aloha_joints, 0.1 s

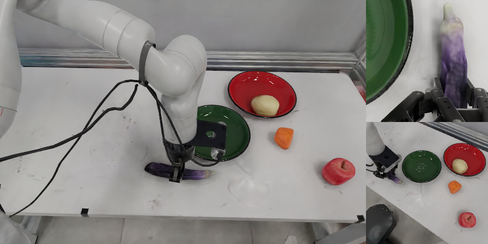R joints 41 70 163 -113 -64 -76 16, 363 -20 18, 0 0 -100, -94 -35 0, 33. Camera 98 -184 637, 54 32 -78, 52 -86 1
[0.711, 1.218, 2.846, -1.978, -1.109, -1.331, 0.271, 0.38]

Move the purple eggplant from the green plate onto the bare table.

[0.711, 1.218, 2.846, -1.980, -1.109, -1.330, 0.272, 0.00]
